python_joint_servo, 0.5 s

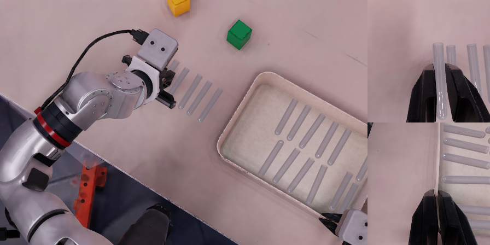R joints -25 -64 24 -2 25 0 70, 246 -128 43, 5 76 -65, 99 4 13, 4. L joints -28 62 -12 -4 -87 57 24, 341 226 31, 63 -12 -77, -7 -99 9, 11. Camera 70 41 922, 22 13 -97, 49 -87 0
right.servo_j([-0.433, -1.122, 0.427, -0.038, 0.436, 0.001, 1.220])
right.gripper.move(0.004)
left.servo_j([-0.486, 1.083, -0.201, -0.067, -1.520, 0.988, 0.420])
left.gripper.move(0.011)

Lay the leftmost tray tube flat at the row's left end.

right.gripper.move(0.000)
left.servo_j([-0.438, 1.042, -0.244, -0.027, -1.396, 0.893, 0.336])
left.gripper.move(0.000)
